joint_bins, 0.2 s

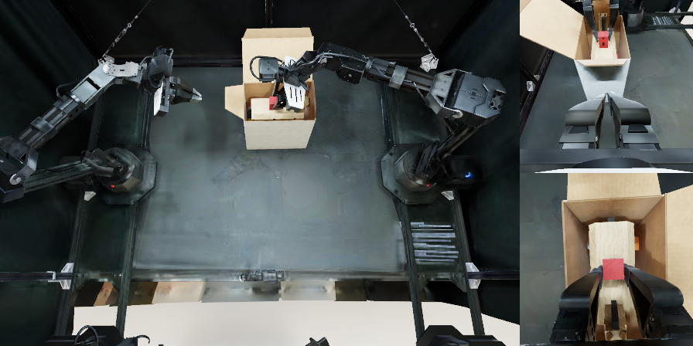R joints -26 5 1 17 58 -32, 153 -16 207, -4 49 -87, 100 2 -3, 24. L joints 58 -36 45 -59 56 81, 143 197 254, 1 -86 -51, -100 0 -1, 0. Camera -315 26 1022, 30 0 -95, 0 -100 0

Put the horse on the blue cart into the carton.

128 129 135 130 120 125 0 128 128 128 128 128 128 0
